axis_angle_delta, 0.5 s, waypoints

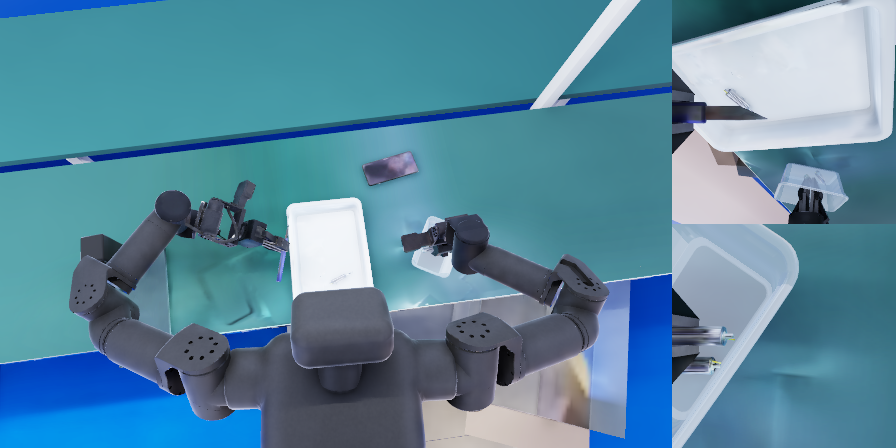R 336 -306 36, 1 0 -100, 99 17 1, 13. L 322 143 184, -19 -72 -67, -9 -66 74, 15. Camera 23 1 1298, 30 -1 -95, -4 -100 -1

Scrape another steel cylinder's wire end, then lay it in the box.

right position: -0.3 -0.1 -1.4; rotation: -0.06 0.83 -0.56 0.6; gripper: 0.0
left position: 0.7 0.8 0.2; rotation: 0.11 -0.68 0.73 0.8; gripper: 0.0
